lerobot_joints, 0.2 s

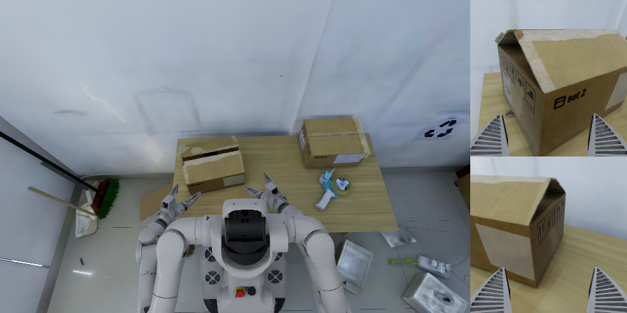R joints -108 -17 -1 -154 0 -30 19, 349 -70 112, 76 48 -45, 53 -85 0, 119. L joints 122 9 -34 -143 -25 11 -35, 303 281 119, 83 -35 -43, -36 -93 8, 119. Camera -198 15 1373, 48 1 -87, -1 -100 -2
{"right_j1.pos": -108.2, "right_j2.pos": -16.5, "right_j3.pos": -1.2, "right_j4.pos": -153.6, "right_j5.pos": -0.5, "right_j6.pos": -29.6, "right_j7.pos": 18.9, "right_grip.pos": 99, "left_j1.pos": 121.8, "left_j2.pos": 8.7, "left_j3.pos": -34.5, "left_j4.pos": -143.0, "left_j5.pos": -25.4, "left_j6.pos": 11.4, "left_j7.pos": -34.8, "left_grip.pos": 99}

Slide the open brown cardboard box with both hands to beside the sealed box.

{"right_j1.pos": -103.3, "right_j2.pos": -19.0, "right_j3.pos": -3.6, "right_j4.pos": -151.5, "right_j5.pos": -1.1, "right_j6.pos": -31.6, "right_j7.pos": 20.8, "right_grip.pos": 99, "left_j1.pos": 119.8, "left_j2.pos": 12.3, "left_j3.pos": -35.1, "left_j4.pos": -139.4, "left_j5.pos": -23.7, "left_j6.pos": 9.7, "left_j7.pos": -37.5, "left_grip.pos": 99}
